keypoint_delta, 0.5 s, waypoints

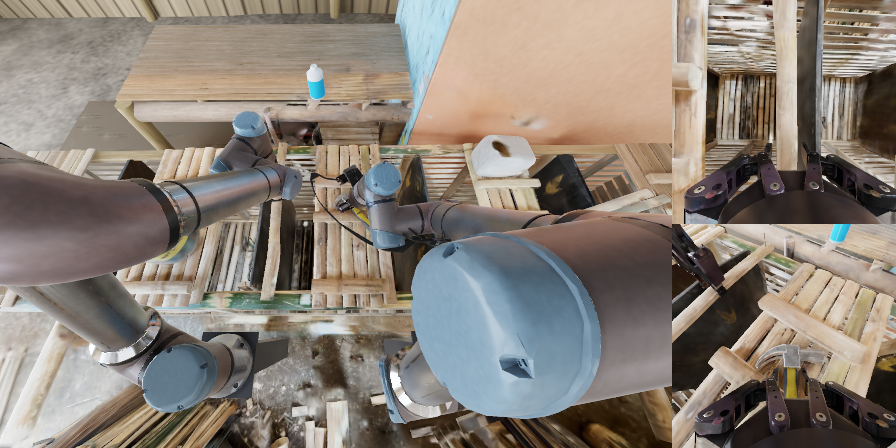R 48 731 403, -19 94 29, 84 1 54, 38. L -224 750 475, 0 100 0, -100 0 -2, 51. Camera 760, -1 91 41, 100 1 0

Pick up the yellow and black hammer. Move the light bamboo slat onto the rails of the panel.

R497507504535501522471501481 L500501500540500501460500499
